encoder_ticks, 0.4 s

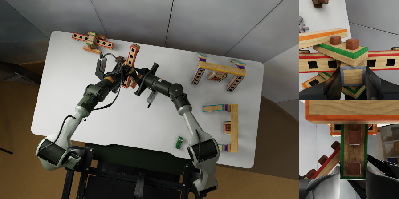R joints 29 120 -88 85 36 79, 428 86 240, 30 86 -41, -93 37 9, 31. L joints -21 96 -69 -18 22 -80, 438 126 234, 62 -34 -71, 71 -13 69, 31. Camera 210 -23 1295, 11 2 -99, 18 -98 0
2378,3419,1046,3019,2454,2951,31,1808,3143,1265,1838,2300,1135,31

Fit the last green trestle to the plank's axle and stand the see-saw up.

2387,3430,1036,3026,2459,2947,0,1798,3141,1266,1821,2307,1149,0
